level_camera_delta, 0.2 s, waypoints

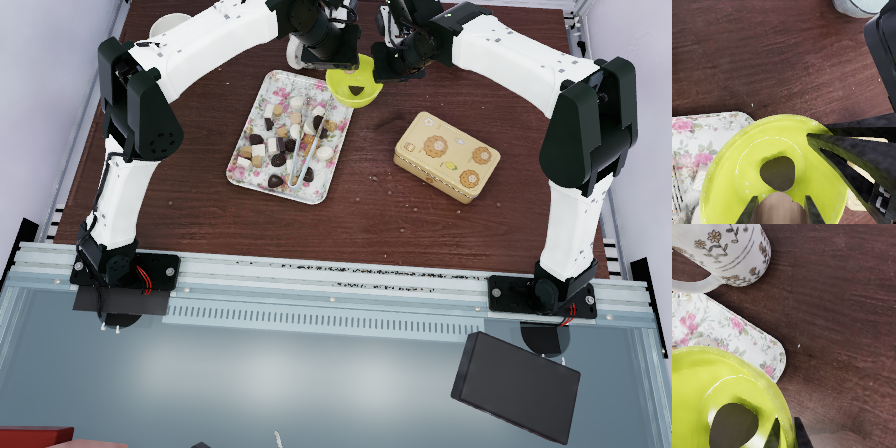R 94 663 565, -35 85 40, 93 26 27, 8. L 33 622 552, 44 86 28, 88 -34 -33, 28. Camera 780, 1 94 34, 100 -1 0

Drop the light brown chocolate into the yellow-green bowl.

R500500500500500502494 L509526496497500500514
